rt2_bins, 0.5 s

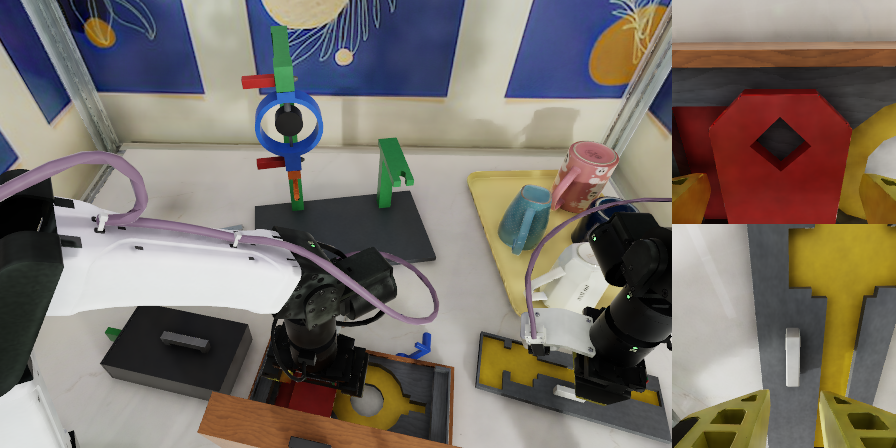R 178 -313 65, 1 0 -100, 96 -26 1, 24. L 172 36 34, 0 -1 -100, -17 -99 1, 76. Camera -81 -9 606, 70 4 -71, 5 -100 -1

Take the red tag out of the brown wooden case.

0 127 128 128 128 129 128 189 129 129 129 130 128 128 127
